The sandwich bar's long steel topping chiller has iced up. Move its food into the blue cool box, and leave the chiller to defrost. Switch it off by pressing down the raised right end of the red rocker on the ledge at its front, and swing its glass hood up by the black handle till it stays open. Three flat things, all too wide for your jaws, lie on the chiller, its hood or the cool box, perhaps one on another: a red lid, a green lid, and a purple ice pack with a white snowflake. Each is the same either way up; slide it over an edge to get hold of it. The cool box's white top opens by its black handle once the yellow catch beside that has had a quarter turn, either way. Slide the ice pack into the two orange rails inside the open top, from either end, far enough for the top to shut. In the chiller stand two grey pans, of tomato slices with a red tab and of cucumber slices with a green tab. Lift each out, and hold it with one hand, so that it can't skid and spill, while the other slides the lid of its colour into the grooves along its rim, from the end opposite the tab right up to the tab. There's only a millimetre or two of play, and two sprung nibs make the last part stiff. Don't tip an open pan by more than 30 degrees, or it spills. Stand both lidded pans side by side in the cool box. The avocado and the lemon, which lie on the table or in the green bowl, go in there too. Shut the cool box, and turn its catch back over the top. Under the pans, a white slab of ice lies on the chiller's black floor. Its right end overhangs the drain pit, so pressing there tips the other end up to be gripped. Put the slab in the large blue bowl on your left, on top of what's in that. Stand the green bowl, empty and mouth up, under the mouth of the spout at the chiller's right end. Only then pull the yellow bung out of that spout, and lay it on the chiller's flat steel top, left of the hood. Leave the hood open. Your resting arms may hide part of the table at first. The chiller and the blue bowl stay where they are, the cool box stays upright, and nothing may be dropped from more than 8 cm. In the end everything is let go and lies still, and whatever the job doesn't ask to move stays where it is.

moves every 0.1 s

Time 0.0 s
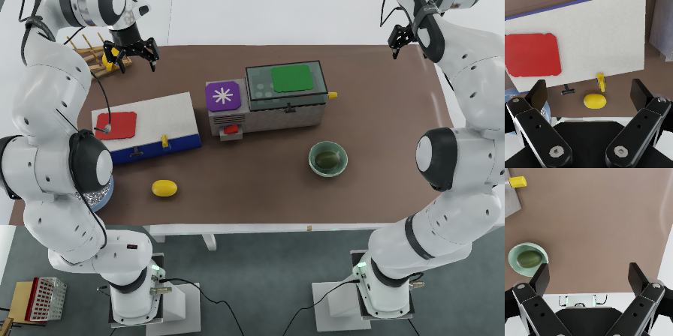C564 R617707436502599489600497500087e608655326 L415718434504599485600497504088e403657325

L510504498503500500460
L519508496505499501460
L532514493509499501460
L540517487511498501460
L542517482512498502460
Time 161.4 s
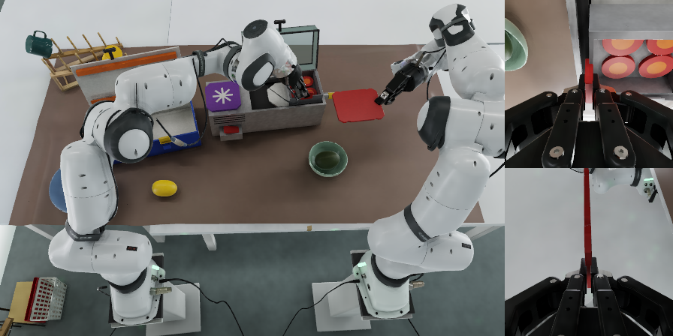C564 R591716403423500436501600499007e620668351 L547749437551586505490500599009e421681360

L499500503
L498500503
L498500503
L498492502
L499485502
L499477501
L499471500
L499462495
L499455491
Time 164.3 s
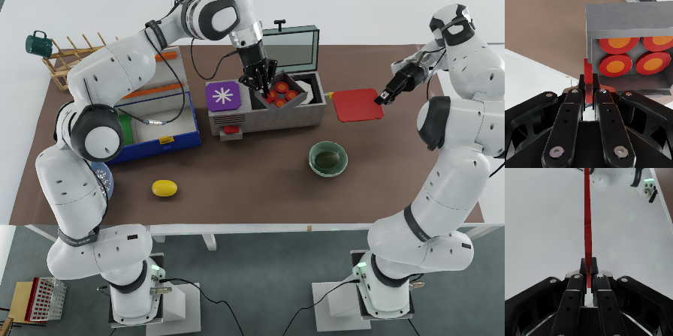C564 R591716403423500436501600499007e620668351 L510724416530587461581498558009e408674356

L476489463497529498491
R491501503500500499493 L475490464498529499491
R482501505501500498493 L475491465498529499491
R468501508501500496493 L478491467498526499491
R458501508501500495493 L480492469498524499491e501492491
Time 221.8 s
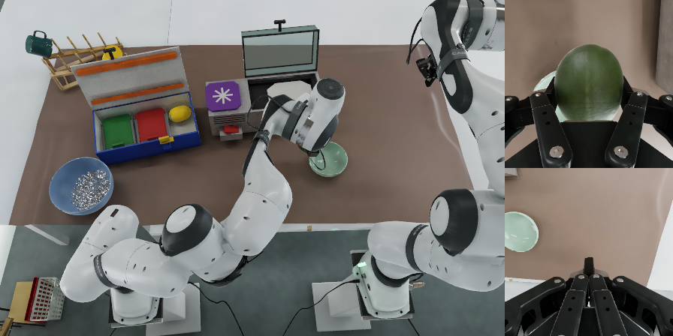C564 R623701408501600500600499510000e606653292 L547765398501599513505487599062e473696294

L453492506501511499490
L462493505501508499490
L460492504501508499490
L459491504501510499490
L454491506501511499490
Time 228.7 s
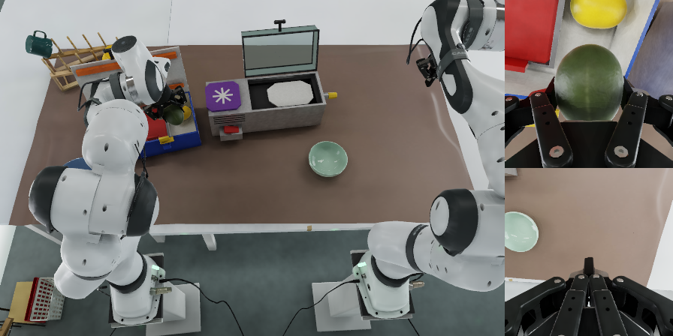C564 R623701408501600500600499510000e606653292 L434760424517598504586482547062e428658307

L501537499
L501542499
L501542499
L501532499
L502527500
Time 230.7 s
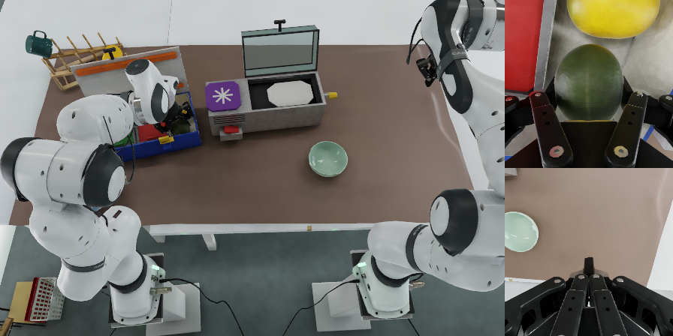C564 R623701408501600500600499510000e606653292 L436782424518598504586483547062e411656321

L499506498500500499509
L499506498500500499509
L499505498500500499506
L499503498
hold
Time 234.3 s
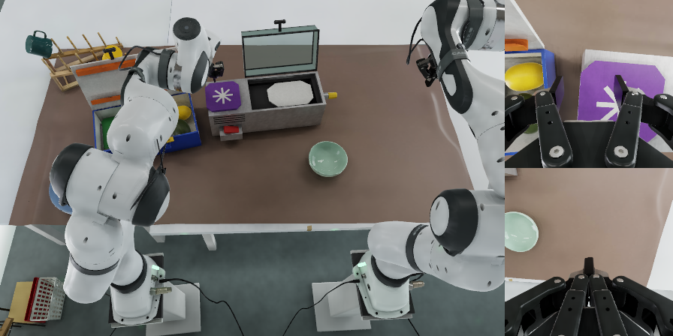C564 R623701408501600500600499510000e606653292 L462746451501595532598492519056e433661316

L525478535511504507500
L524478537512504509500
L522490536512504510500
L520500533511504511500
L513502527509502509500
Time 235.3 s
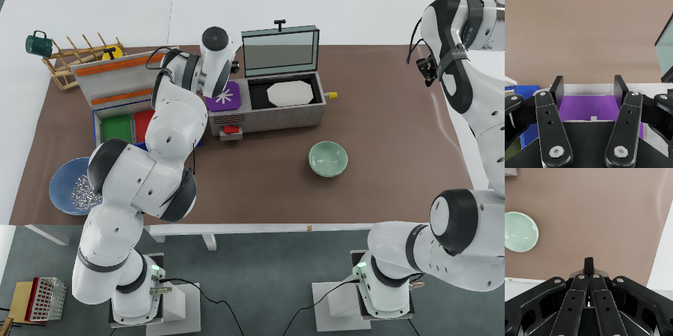C564 R623701408501600500600499510000e606653292 L471752462494590544599502510056e445669321

L505502508503499499500
L505501507503500499500
L505501507503500499500
L505501507503500499500
L505501507503500499500
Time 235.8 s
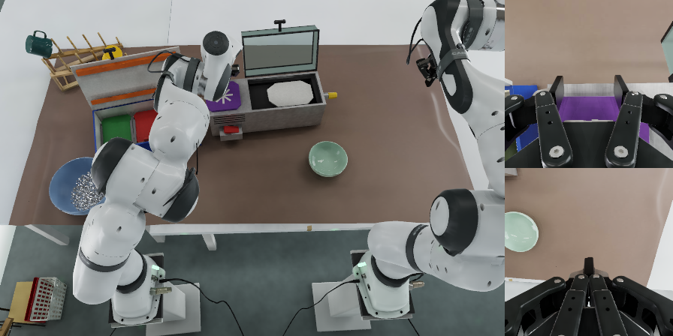C564 R623701408501600500600499510000e606653292 L471756462494590543599502510056e446670322

L506498507504499499500
L506495508504499499500
L506493508503499498500
L506492507503499498500
L506491507503500498500
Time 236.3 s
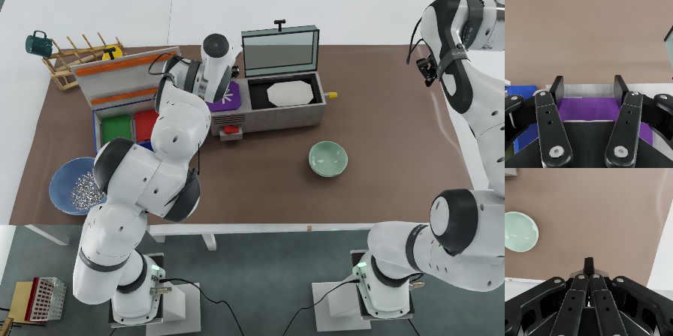C564 R623701408501600500600499510000e606653292 L471757462494590544599502510056e447670322

L506491507503500499500
L506492506
L505494504
L504495503
L503496503
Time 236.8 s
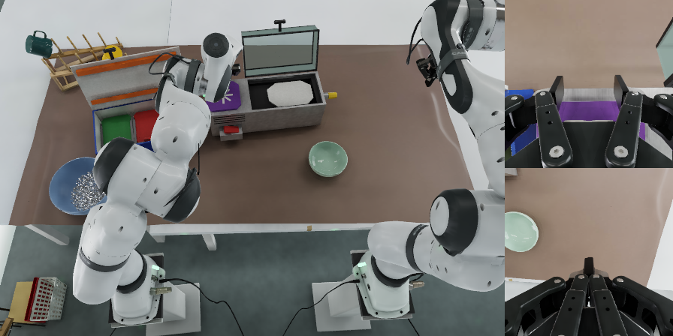C564 R623701408501600500600499510000e606653292 L472755463495589546599501510056e447670322

L502498502
hold
hold
hold
L498500499
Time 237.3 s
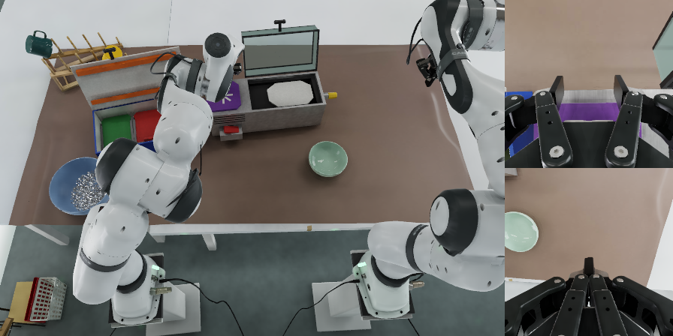C564 R623701408501600500600499510000e606653292 L473755464494588547599501510056e447671322

L498500499
L498499499
L498499499
hold
hold
hold
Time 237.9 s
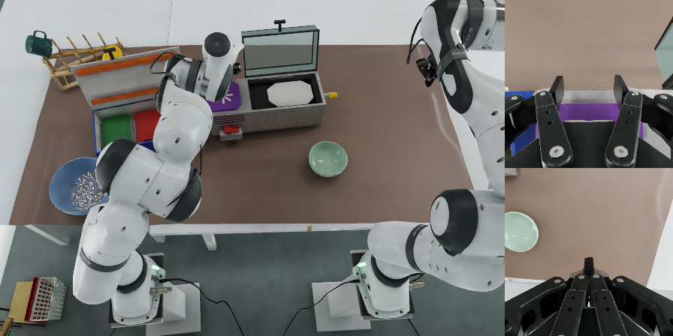C564 R623701408501600500600499510000e606653292 L472755464494588546599501510056e447671322

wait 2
L500504499
L500508498
L500510496
L500511494500499499500
L501511491
L501511488
L503509484
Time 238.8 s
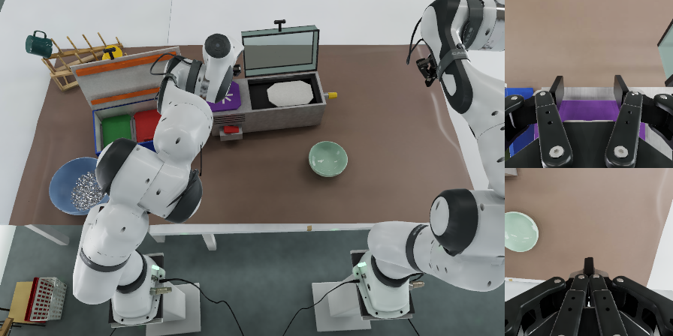C564 R623701408501600500600499510000e606653292 L473756462494589545599501511056e448671322

L503507480
L502504478
L501504476
L500505480
L499506479
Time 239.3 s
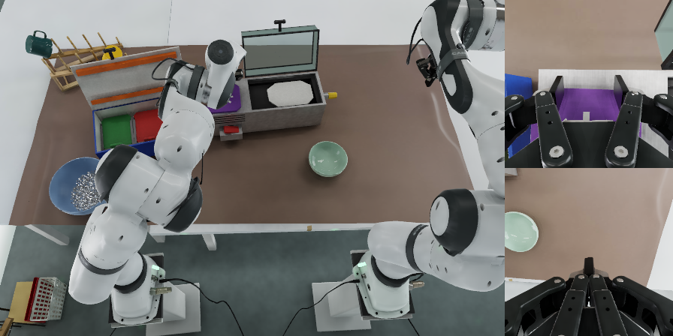C564 R623701408501600500600499510000e606653292 L474756458493589546599501512056e448670317

L499507480
L498507480
L498507483
L499507483
L499507483
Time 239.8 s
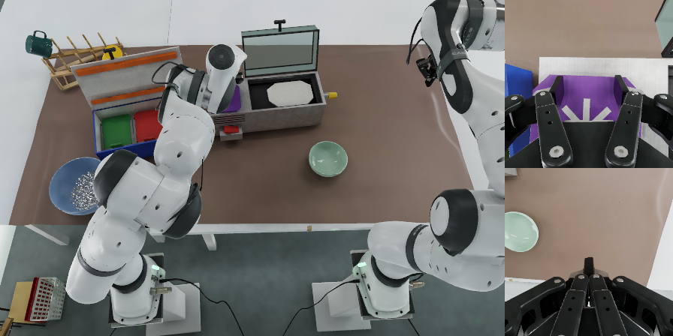C564 R623701408501600500600499510000e606653292 L474756454493588546599501513056e448669314

L499507482
L499507481
L498507484
L498507487
L497508489
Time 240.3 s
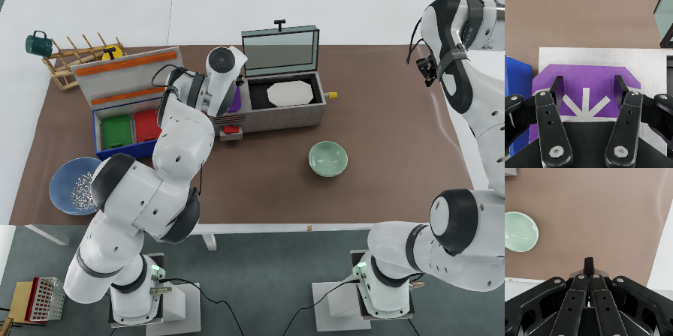C564 R623701408501600500600499510000e606653292 L475756451493588546599501513056e448669312

L497508491
L497508491
L497507491
L498507492
L499507492
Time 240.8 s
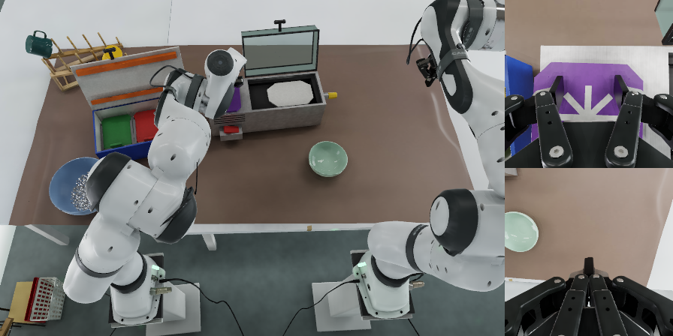C564 R623701408501600500600499510000e606653292 L474756451494588548599500512056e446667311

L499506493
L499506495
L499506496
L499506497
L499506497
L499506497
L499506497
L499506497
L499506497
L499506497
L499506497
L499506497
L499496501
L498486505
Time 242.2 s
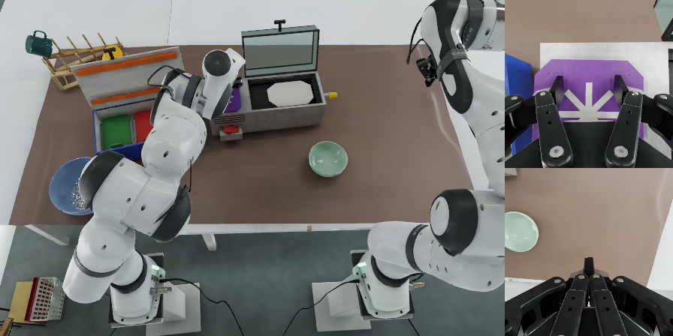C564 R623701408501600500600499510000e606653292 L474756450496588547599499511056e443666312

L498467507
L498448510
L501431515497500500500
L504423518494501499500
L504442522488501498500
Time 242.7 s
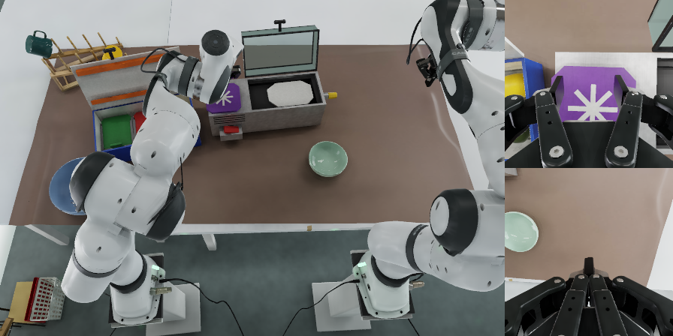C564 R623701408501600500600499510000e606653292 L473743451494591541599501512056e440664313

L503464526482502498500
L501484529479503498500
L503496531477503497500
L506504531478503497500
L509511532479504499500
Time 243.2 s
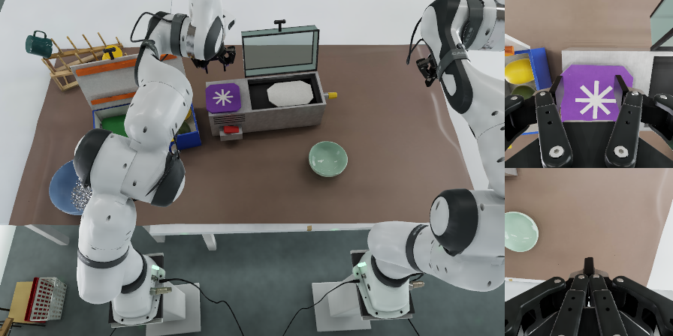C564 R623701408501600500600499510000e606653292 L470737455500599513599498512056e439668329

L512525530484504501500
L514534528488504502500
L514531523494504502500
L514527518497505501500
L512520513499505499500
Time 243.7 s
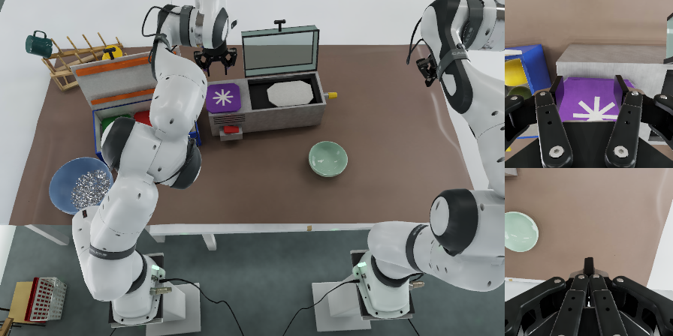C564 R623701408501600500600499510000e606653292 L470748459498600500599502513056e444678342

L511515511499504498500
L510512511500504497500
L509512512500504497500
L508513512500504496500
L508514512501503496500
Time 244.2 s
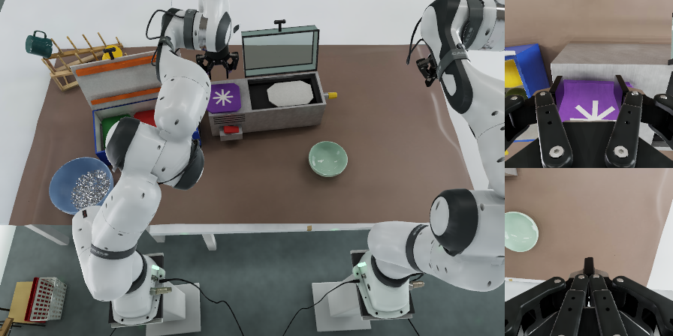C564 R623701408501600500600499510000e606653292 L471752459496600498599504511056e446680343

L507515512501503496500
L507515512501503496500
L508513511501503496500
L509510512501503497500
L509507512501504497500
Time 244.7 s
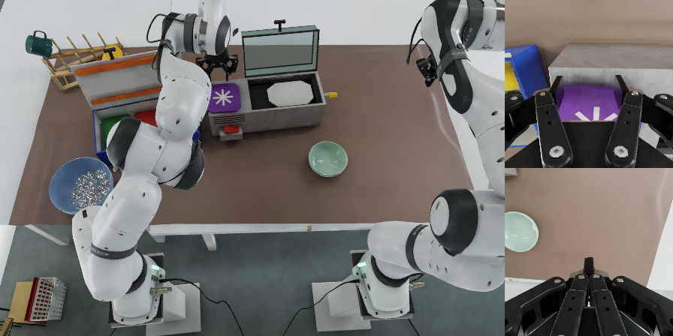C564 R623701408501600500600499510000e606653292 L471755459497600498599503512056e446680343

L509506512501504497500
L509505512502503497500
L509504512502503497500
L507504511501503497500
L503502509
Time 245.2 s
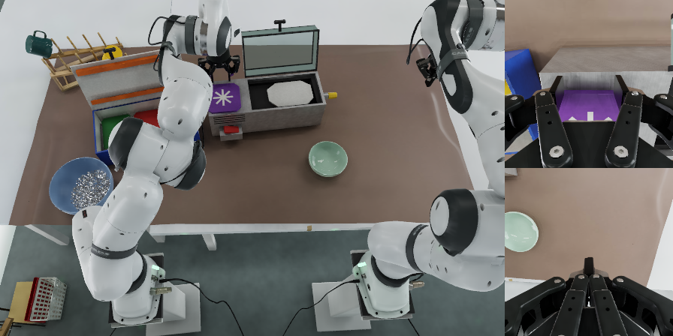C564 R623701408501600500600499510000e606653292 L473757460500600499600500509056e447681343

L501500508
L501498506
L501497502
L502497499
L501498497
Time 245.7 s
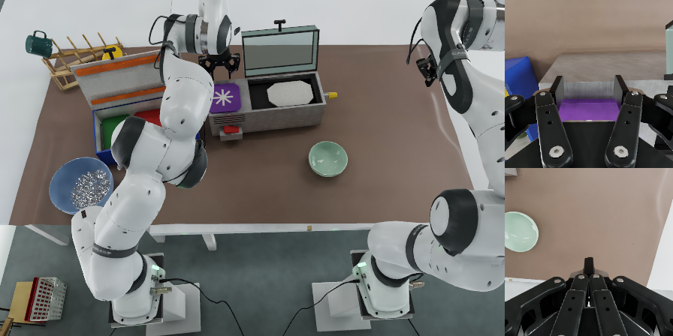C564 R623701408501600500600499510000e606653292 L473757462500600500600500508056e447683345

L500499496
L499500497
L499500498
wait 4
L500503499
L500507498500499500500
L500509497
L500512496
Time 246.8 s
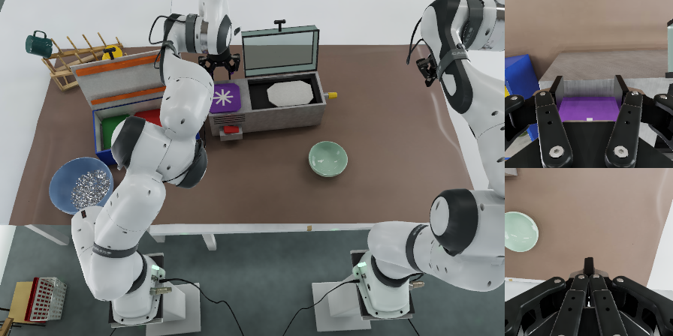C564 R623701408501600500600499510000e606653292 L473757462500600499600500508056e447683345

L501512493
L501510491
L502508488
L503506485
L502504481
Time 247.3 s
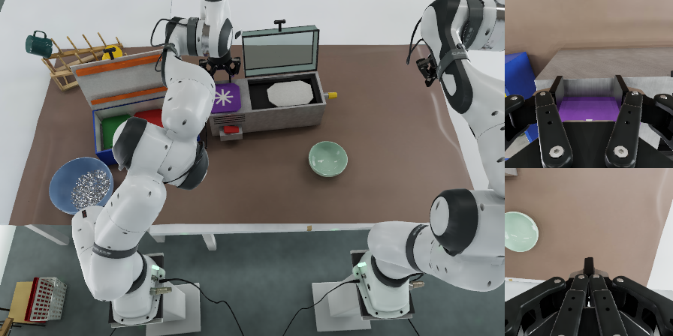C564 R623701408501600500600499510000e606653292 L474759460499600498600501508056e448683344

L502503477
L500503479
L499503478
L497502479
L497502479
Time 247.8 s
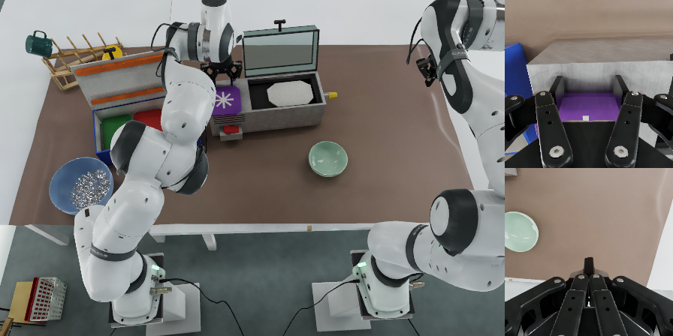C564 R623701408501600500600499510000e606653292 L475759456500600498600500508056e449680340

L496502482
L496502482
L496502482
L495502481
L495502482
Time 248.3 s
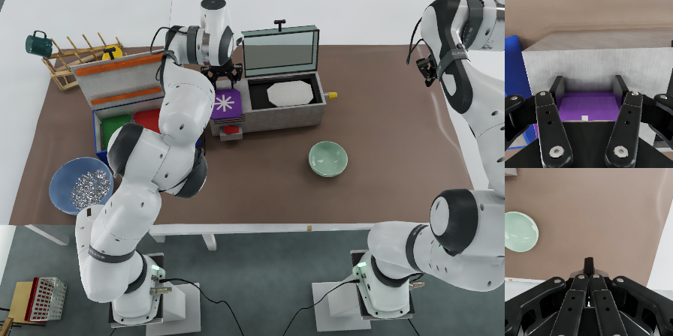C564 R623701408501600500600499510000e606653292 L476759453501600498600499509056e448678337

L495502484
L494503487
L494503489
L493503490502499503500
L494503491502500503500
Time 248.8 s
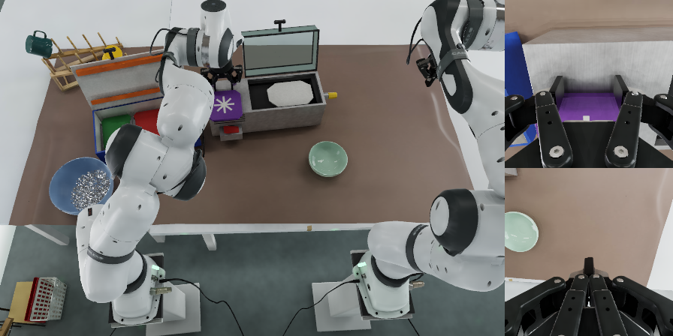C564 R623701408501600500600499510000e606653292 L475759451501600499600499509056e448677336

L496502491
L496502492
L496502495
L496502498
L498502500
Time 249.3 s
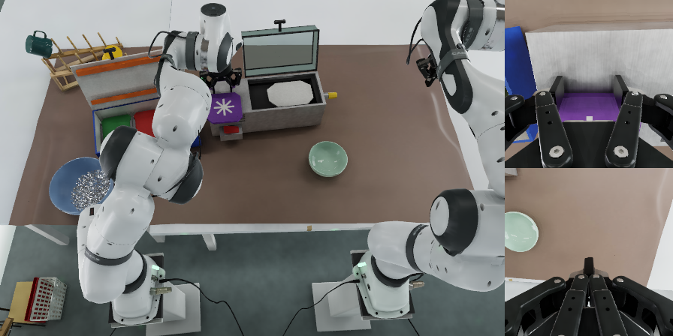C564 R623701408501600500600499510000e606653292 L474759448500600500600500509056e446674333

L499502501
L500502502
L500502502
L500502502
L500502502
L500502502
L500502502
L500502502
L500502502
L500491506
L500480510
L500461512
L499443513
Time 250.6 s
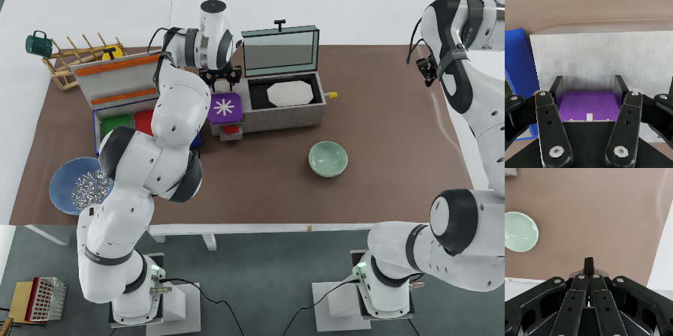C564 R623701408501600500600499510000e606653292 L474755450499600500600501508056e446674333

L500430509500500504476
L501425504501501507476
L505442493503503513476
L508461485504505519491
L510478478505507523500
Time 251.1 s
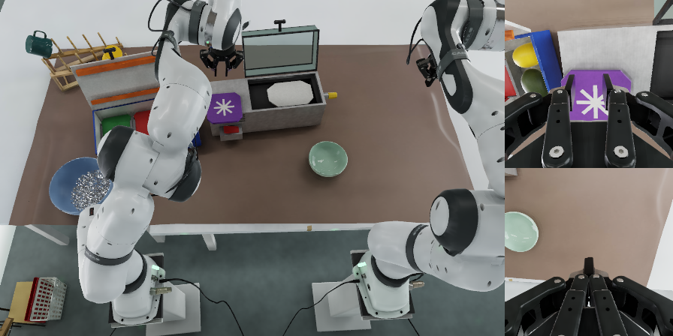C564 R623701408501600500600499510000e606653292 L475736448486599503599514504032e446674332

L511487475505507525500
L509489476506507525500
L505490477506507525500
L503491477506506525500e529516472
L501493477506506525500e528517471
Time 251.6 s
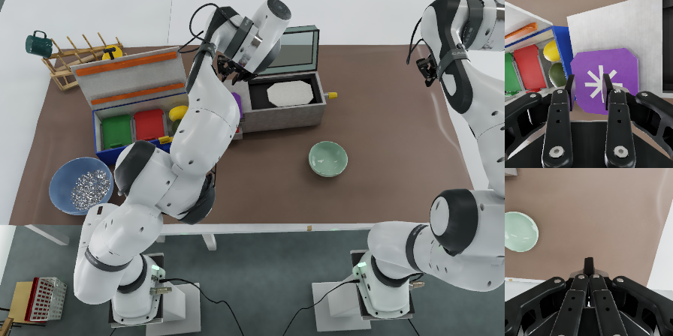C564 R623701408501600500600499510000e606653292 L481733439459590513591542496032e454677324

L500497476506506526500
L500500476505506526500
L499504475505506526500
L498506476505505526500
L498510475506505526500
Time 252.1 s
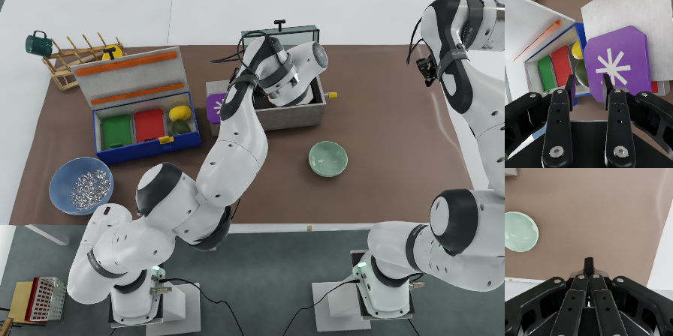C564 R623701408501600500600499510000e606653292 L485734429433569527570571492032e464684311

L498512475506505526500
L498515475506505526500
L498517475506506526500
L498520475506506526500
L499522476506506526500
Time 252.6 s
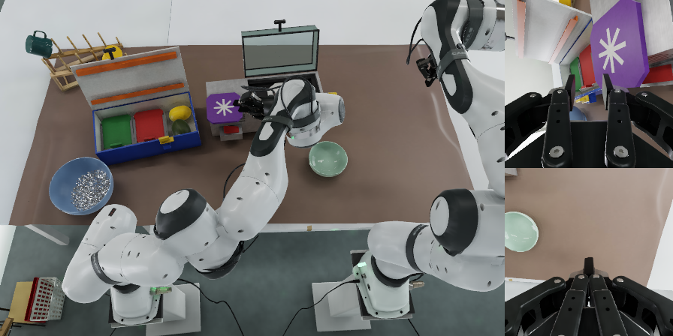C564 R623701408501600500600499510000e606653292 L488741419418542538543590492032e472694299

L500525476506506526500
L501526477506506527500
L501526478506506526500e516546470
L500523480506505524500
L497515485505503519500
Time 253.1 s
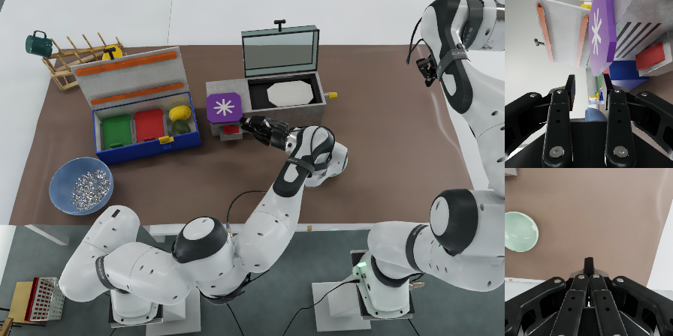C564 R623701408501600500600499510000e606653292 L491751410414513549513599496032e477707289

L493512493504502515500
L489511499503501511500
L487511503502500509500
L486510506501499505500
L488509508500499503500
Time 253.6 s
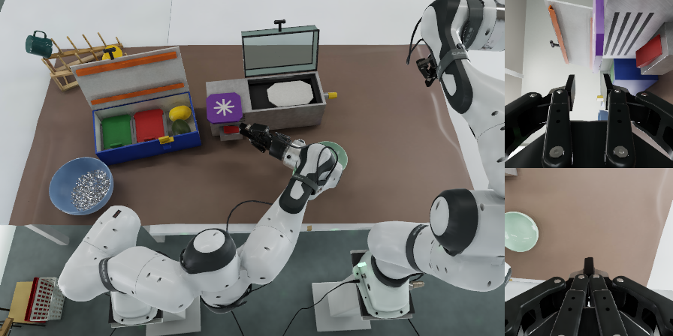C564 R623701408501600500600499510000e606653292 L490755409414500551500600501032e479715285

L489508510
L489508511
L489508511
L489508511
L491508508
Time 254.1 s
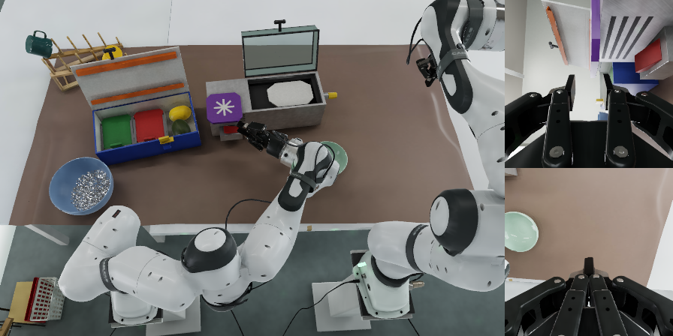C564 R623701408501600500600499510000e606653292 L488756411414500551500600501032e479715286

L492507506
L494506505
L494505504
L494505504
L494505504
L495504504
L496503503
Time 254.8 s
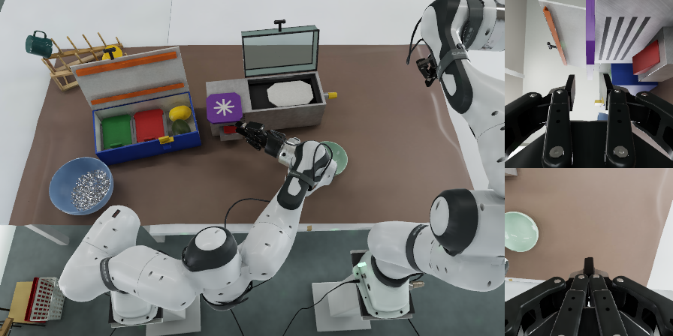C564 R623701408501600500600499510000e606653292 L487757412414499551499600500032e479716287

L498501502
L500500500
hold
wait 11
L493500506
L487500511
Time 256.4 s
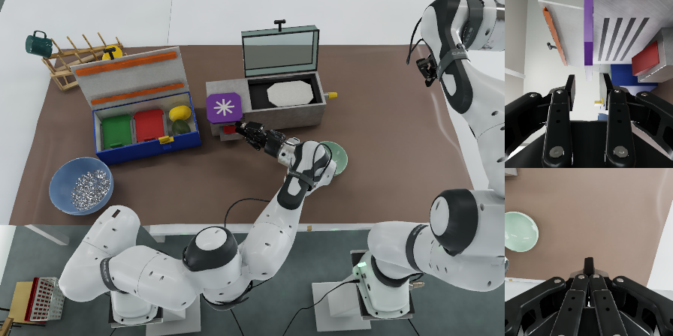C564 R623701408501600500600499510000e606653292 L487758412414499551499600500032e479716287

L481500515
L476500517
L475500516
L475500515
L482500510
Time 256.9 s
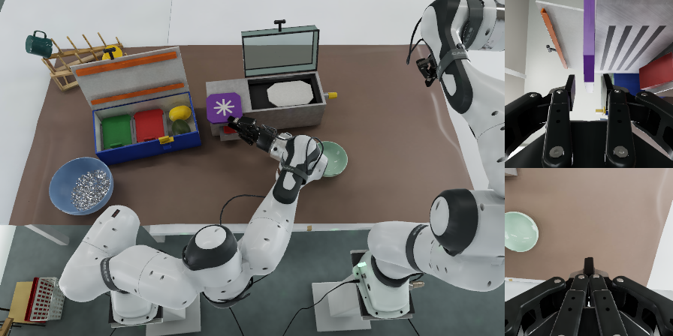C564 R623701408501600500600499510000e606653292 L480757418414498551498600501032e480716288

L488501505
L493501502
L496501501
L496501501
L496501501
L496501501499501499468
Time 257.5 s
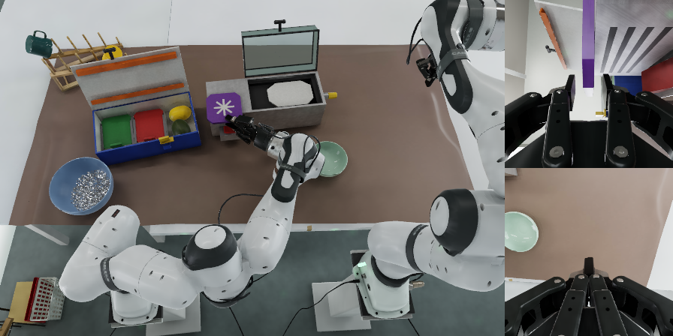C564 R623701408501600500600499510000e606653292 L478757419414498551498600501032e480715288

L497500500499501499468
L498500499499500499469
L499500498499500499484
L501500498500500500490
L501500498500500500490
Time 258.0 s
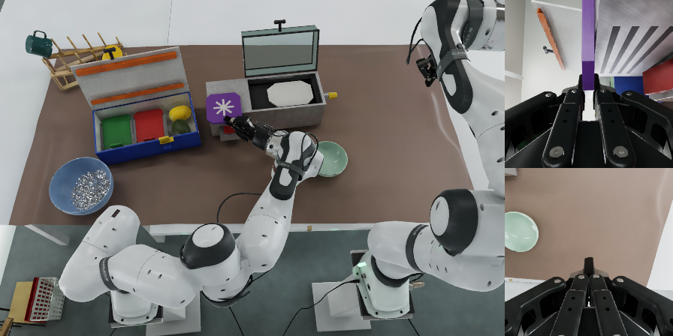C564 R623701408501600500600499510000e606653292 L477757419414500551500600500010e479714288

L501501498500500501490
hold
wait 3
L500490500
L500480500
L498469500500500500490
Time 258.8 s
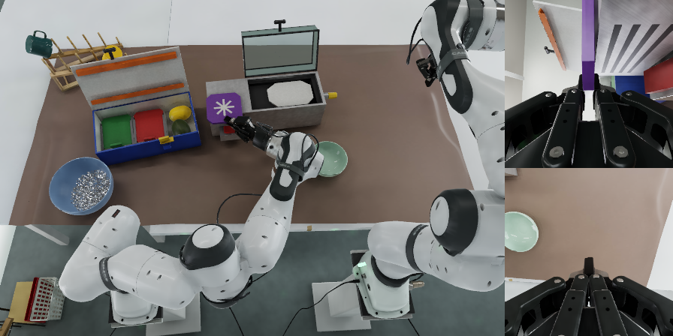C564 R623701408501600500600499510000e606653292 L478756419414499552499600500010e478712287

L496459500499500499490
L482456500495502495490
L469457500492505491490
L458465500489507487490
L451473498487508485490
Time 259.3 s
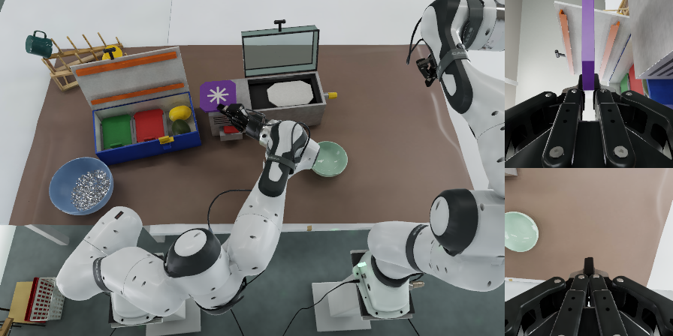C564 R623701408501600500600499510000e606653292 L471741420417506555506600498010e472701282

L449481497485508485490
L450485497485509485490
L452487498485509485490e445441484
L454487499486509485490e444449486
L455486499487509486490
